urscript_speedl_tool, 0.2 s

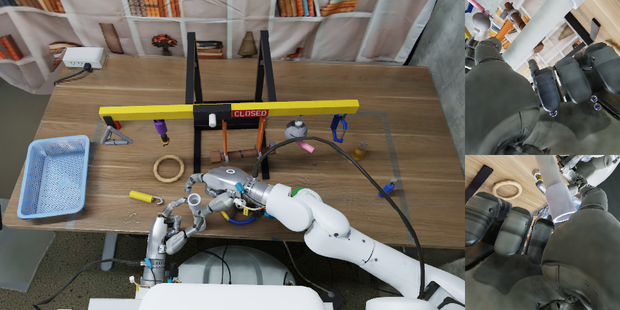R -94 816 326, -57 79 -21, 34 0 -94, 53, tips -60 -130 238, -60 -194 237, -27 -142 137, -6 -144 132, 16 -145 128. L -100 888 326, 87 0 50, -50 0 87, 51, tips -52 140 228, -53 202 229, -21 153 127, -1 156 123, 20 157 118. Camera 1015, 0 87 50, 100 0 0

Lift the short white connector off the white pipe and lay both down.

speedl(in_tool([0.000, 0.000, 0.000, 0.00, 0.00, 0.00]), a=5) # right
rq_move(113) # right
set_thumb([0.000, 0.000, 0.000]) # right
set_index([0.000, 0.000, 0.000]) # right
set_middle([0.000, 0.000, 0.000]) # right
set_ring([0.000, 0.000, 0.000]) # right
set_little([0.000, 0.000, 0.000]) # right
speedl(in_tool([0.000, -0.001, 0.000, 0.00, 0.00, 0.00]), a=5) # left
rq_move(120) # left
set_thumb([0.000, 0.000, 0.000]) # left
set_index([0.000, 0.000, 0.000]) # left
set_middle([0.000, 0.000, 0.000]) # left
set_ring([0.000, 0.000, 0.000]) # left
set_little([0.000, 0.000, 0.000]) # left
